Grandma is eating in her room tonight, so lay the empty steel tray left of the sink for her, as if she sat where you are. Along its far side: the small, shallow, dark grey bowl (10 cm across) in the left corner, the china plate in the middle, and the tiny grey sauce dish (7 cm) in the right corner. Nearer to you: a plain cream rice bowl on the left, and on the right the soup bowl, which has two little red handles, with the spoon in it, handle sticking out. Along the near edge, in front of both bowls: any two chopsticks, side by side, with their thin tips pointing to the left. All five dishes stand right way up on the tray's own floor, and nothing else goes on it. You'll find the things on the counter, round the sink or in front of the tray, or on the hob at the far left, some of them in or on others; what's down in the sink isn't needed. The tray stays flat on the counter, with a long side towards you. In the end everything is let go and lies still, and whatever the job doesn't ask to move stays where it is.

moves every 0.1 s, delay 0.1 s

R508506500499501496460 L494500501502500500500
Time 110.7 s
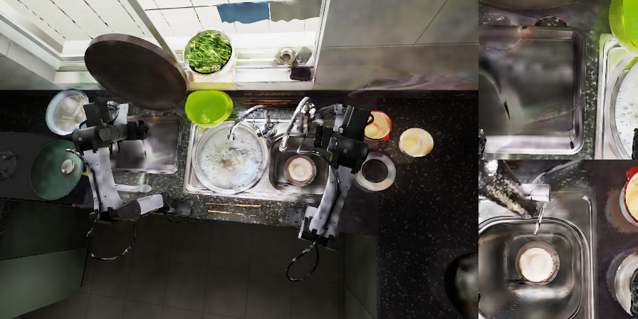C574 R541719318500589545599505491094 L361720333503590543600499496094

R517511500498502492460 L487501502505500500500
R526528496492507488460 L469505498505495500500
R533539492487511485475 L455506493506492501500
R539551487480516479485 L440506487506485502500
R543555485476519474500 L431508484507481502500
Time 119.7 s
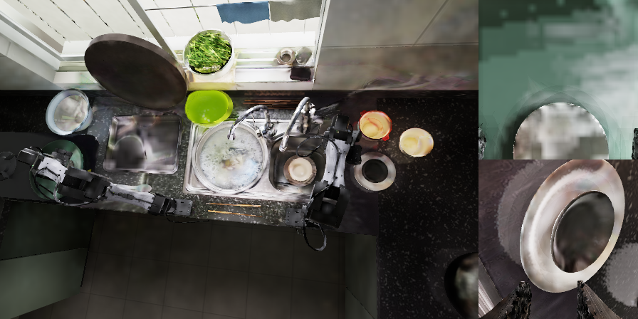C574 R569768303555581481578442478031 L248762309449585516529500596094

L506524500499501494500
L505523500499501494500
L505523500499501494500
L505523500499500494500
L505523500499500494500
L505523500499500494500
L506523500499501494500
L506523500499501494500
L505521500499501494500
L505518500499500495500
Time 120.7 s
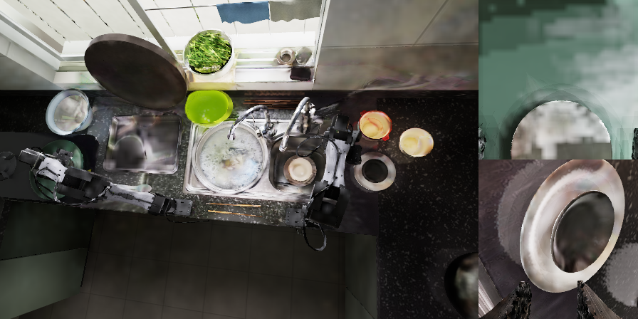C574 R569768303555581481578442478031 L248763308450585515529500596094

L505517499499500495500
L505516499499500496500
L505516500499501496500
L505516500499501496500
L505516500499501496500
L505516500499501496500
L505516500499501496500
L504514500499500496500
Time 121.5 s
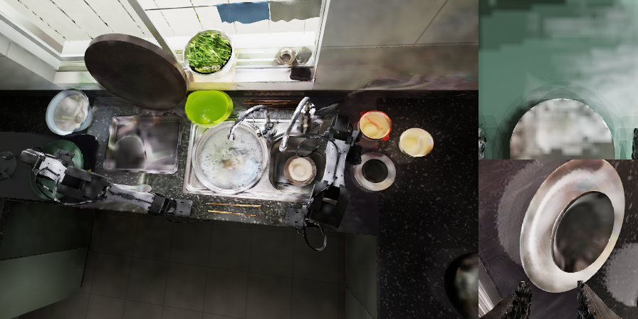C574 R569768303555581481578442478031 L249765308452586515529500596094

L502509500
L501504500
L501502501
L501502501
L501502501
L501502501
L501502501
L501502501
L501502501500500499495
L501501500500500499495
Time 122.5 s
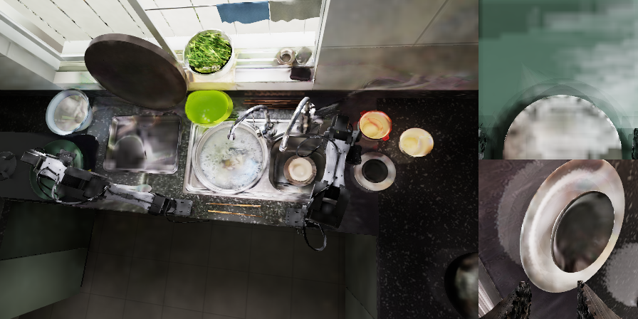C574 R569768303555581481578442478031 L249767308453587515529500596093

L501501501500501499492
L501501500500500499492
L501501499499500499492
L501501499499500499492
L501501499499500499492
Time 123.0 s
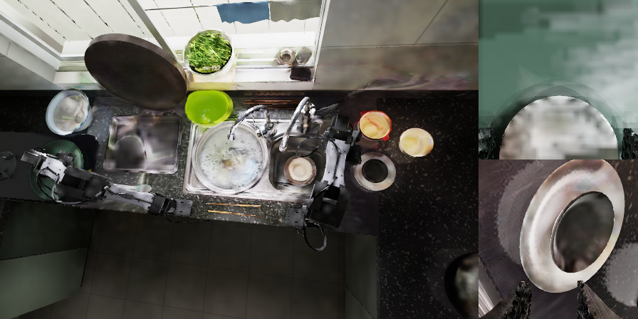C574 R569768303555581481578442478031 L249767309453587515529499596080

L501501499499500499492
L502501499499500499492
L502501499499500499492
L502501499499500499492
L502501499499500499492
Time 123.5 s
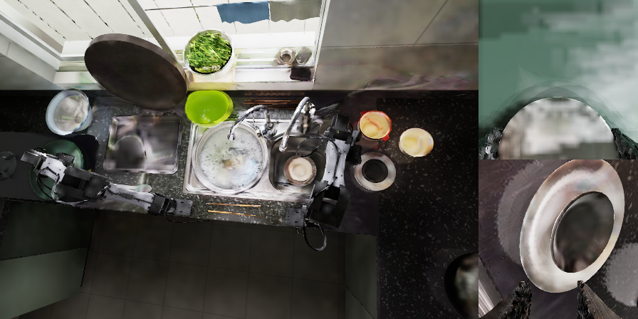C574 R569768303555581481578442478031 L249767309453587515529499596067

L502501499499500499495
L502501499499500499495
L502501499499500499506
L502501499
L502501499
L502501499
hold
L501501499
L509491496498501496500
L516481494497501494500
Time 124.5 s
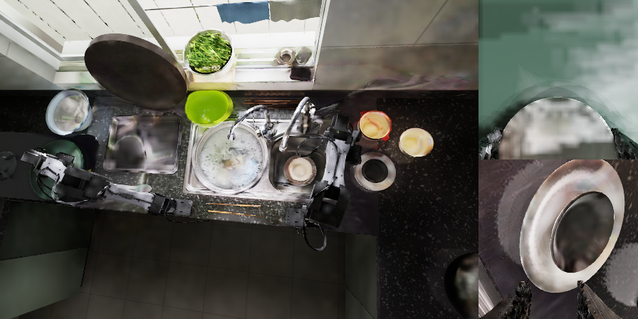C574 R569768303555581481578442478031 L249767308454587515529499596067

L530467503499509496500
L539454514502516500500
L548453529505527507500
L557454544508535513500
L569468550509543513500
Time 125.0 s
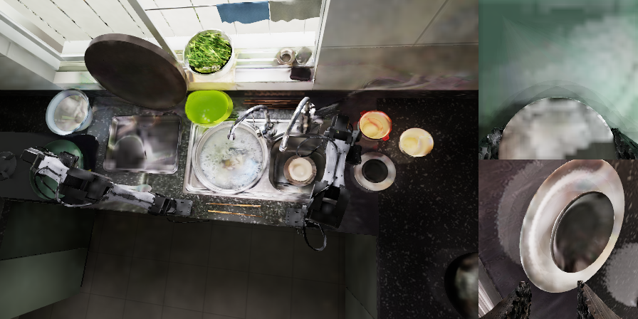C574 R569768303555581481578442478031 L262762309463592516541500591067

L570478550510547512500
L570485546510549510500
L571487543510550508500
L576488539509551505500
L581490534508551502500
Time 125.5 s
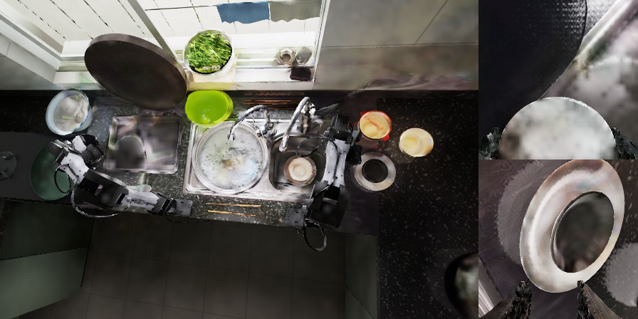C574 R569768303555581481578442478031 L291764321479591536582497557067

L582491532508551501500
L582492530509551501500
L580493531509550500500
L579494530510550500500
L577494534510548500500
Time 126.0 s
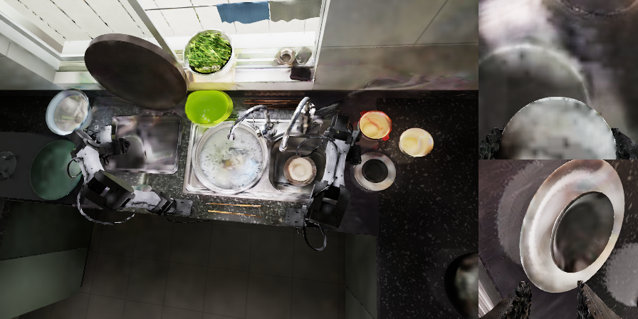C574 R569768303555581481578442478031 L319766333506590542600493499067

L575496536509547499500
L574496539509544500500
L573496542509541500500
L568494546512536501500
L564494549515531501500
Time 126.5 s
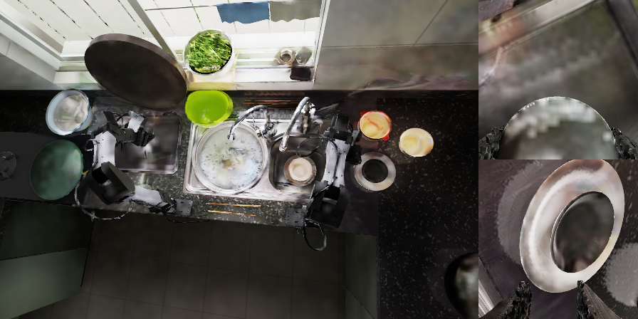C574 R569768303555581481578442478031 L347770347529590533583494445067

L545512533512520499500
L527527520509511498500
L513526509507505497500
L509522503505503497500
L505504509507503497500
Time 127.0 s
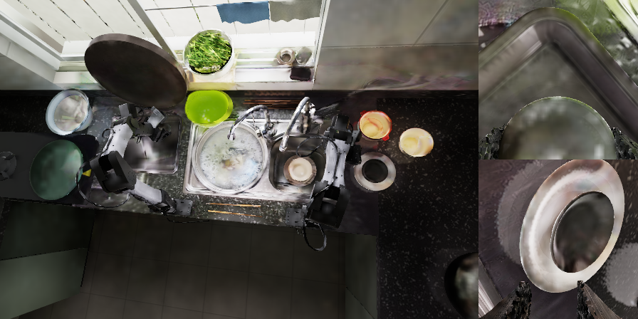C574 R569768303555581481578442478031 L361781353535590527570494429067

L503492514510503498500
L503489513509503498500
L504489512509503498500
L505489511508502498500
L505489511508502498500
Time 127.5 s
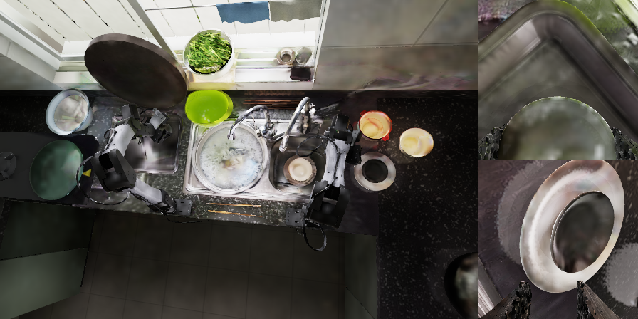C574 R569768303555581481578442478031 L361783354535590528570495429067

L504489510508502498500
L504489509507502497500
L504489509507502497500
L505489509507502497500
L505490509507502497500
L505490509507502497500
L505490509507502497500
L505489509507502497500
L505489509507502497500
L505490508507502498500
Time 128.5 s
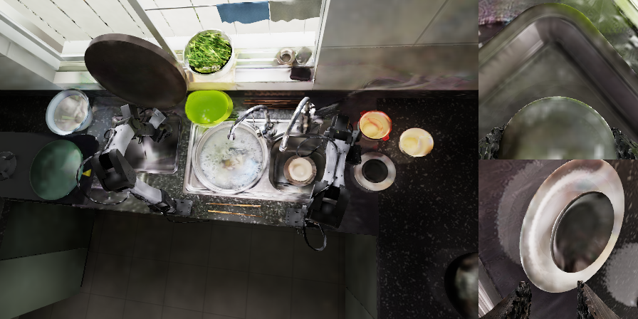C574 R569768303555581481578442478031 L361782354535589528570495429067

L505490508506502498500
L504491507506502498500
L504491506506502498500
L504491506506502498500
L504491506506502498500
L504491506505502498500
L504491506505502498500
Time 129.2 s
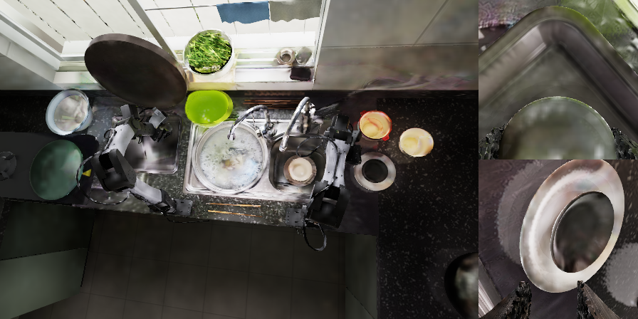C574 R569768303555581481578442478031 L361782355535589529570496429067

L504491505505502498500
L503492505505502498500
L503492505505501498500
L503492504504501498500
L503492504504501499500
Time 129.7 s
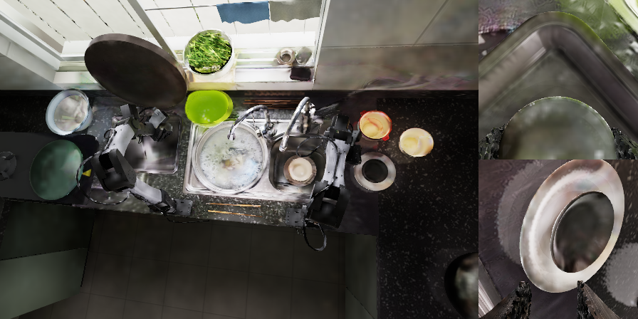C574 R569768303555581481578442478031 L361782355536588530569496428067

L503492504504501499500
L503492504504501499500
L502493503504501499500
L503492503504501499500
L503493503504501499500
L503493503504501499500
L503493503504501499500
L503493503503501499500
L503493503503501499500
L503493502503501499500
L503493502503501499500
L503493502503501499500
L504499503504501498500
L505504504504501497500
L504509503503501498500
L503513501
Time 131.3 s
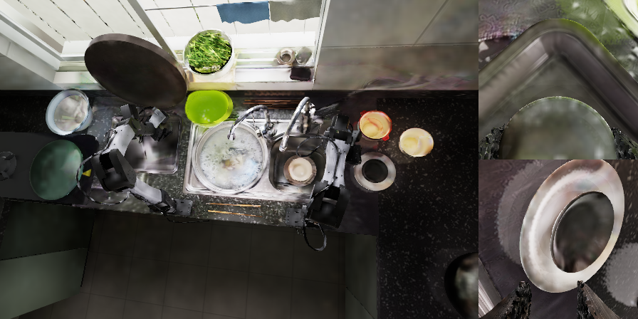C574 R569768303555581481578442478031 L361782357537587532569498428067

L503515500
L503517499
L503516498
L503515499
L501511499
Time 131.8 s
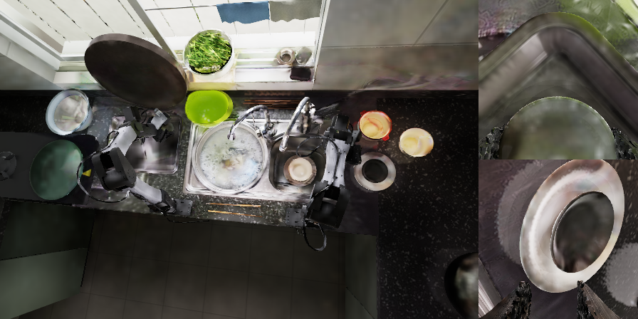C574 R569768303555581481578442478031 L362786357537587534569499428067

L500508500
L500506499
L501506498
L502505499
L502505499
L502505499
L501505499
L501505499
L501505499
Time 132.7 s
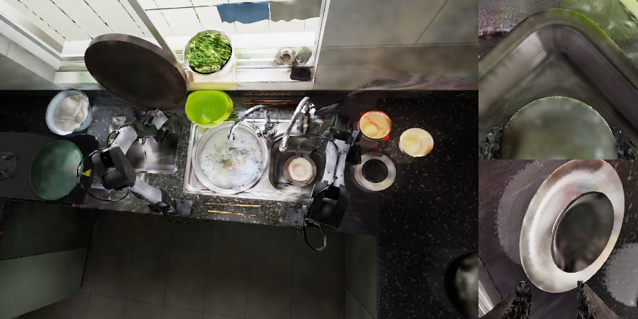C574 R569768303555581481578442478031 L362787357537587534569499427067

L501504499
L501503499
L501503499
L501504499
L501504499
L501504499
L501504499
L501503499
L501503499
L501502499
hold
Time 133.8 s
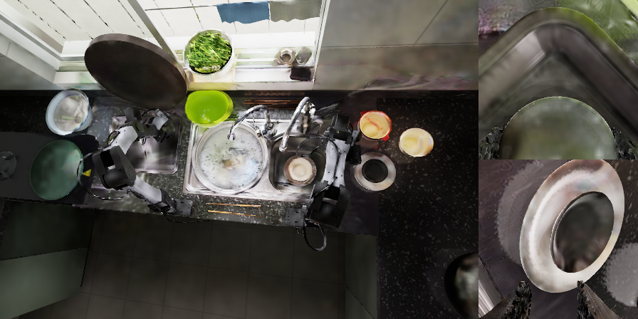C574 R569768303555581481578442478031 L362788357538586533568498427067

L501502499
L500502499
L500502499
L500502498
L501501498
L501501498
L501501498
L501501499
L501501499499500501514
L500501499499500501512
L499501498499500501507
L499501498
L499501498
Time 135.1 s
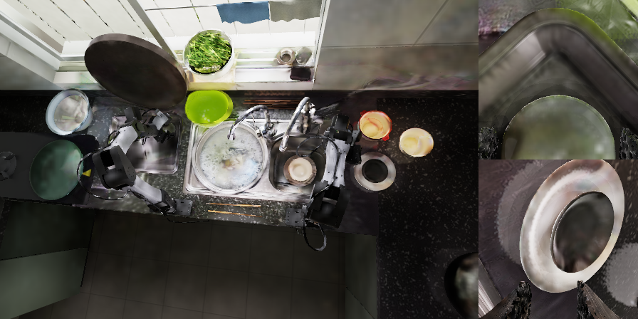C574 R569768303555581481578442478031 L362788357538586533568498427079

L499501498
L497486493499500500500
L494470488499500499500
L495456478498501499500
L495443472498502499500
L513453456492503502500
L533472439485505505500
L550487429481508506500
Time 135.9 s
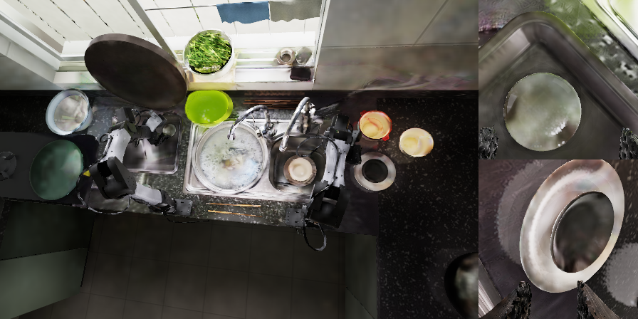C574 R569768303555581481578442478031 L362775349538587530567497425079

L558497425478510507500
L555497429479509509500
L550495434481509512500
L548491439485508514500
L546489444488508516500
